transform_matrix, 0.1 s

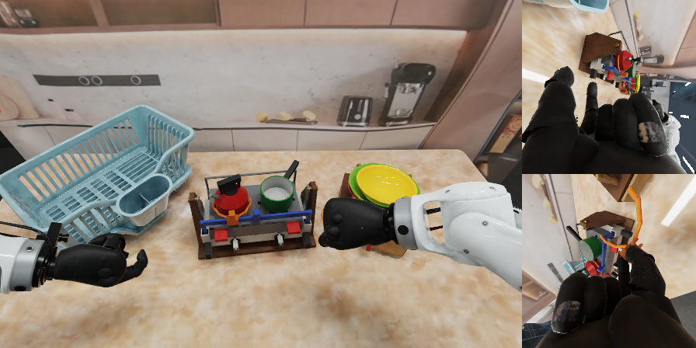R 402 -158 197, 23 -6 -97, -34 -94 -2, 12, tips 2 -140 180, -3 -158 180, -10 -140 106, 3 -137 95, 18 -130 87. L 373 264 178, 58 0 -82, 1 -100 0, 34, tips -9 132 183, -6 177 181, -15 141 92, 4 140 85, 17 139 82. Camera 92 -13 692, 70 2 -71, 2 -100 -1
right matrix: 0.912 -0.337 0.232 0.402 -0.333 -0.941 -0.060 -0.158 0.239 -0.023 -0.971 0.197; gripper: 0.012; thumb: 0.002 -0.140 0.180; index: -0.003 -0.158 0.180; middle: -0.010 -0.140 0.106; ring: 0.003 -0.137 0.095; little: 0.018 -0.130 0.087
left matrix: 0.816 0.009 0.578 0.373 0.009 -1.000 0.003 0.264 0.578 0.003 -0.816 0.178; gripper: 0.034; thumb: -0.009 0.132 0.183; index: -0.006 0.177 0.181; middle: -0.015 0.141 0.092; ring: 0.004 0.140 0.085; little: 0.017 0.139 0.082

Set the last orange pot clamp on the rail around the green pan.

right matrix: 0.943 -0.213 0.257 0.419 -0.213 -0.977 -0.025 -0.129 0.256 -0.032 -0.966 0.203; gripper: 0.000; thumb: 0.001 -0.140 0.180
left matrix: 0.816 0.009 0.577 0.373 0.009 -1.000 0.003 0.264 0.577 0.003 -0.816 0.178; gripper: 0.038
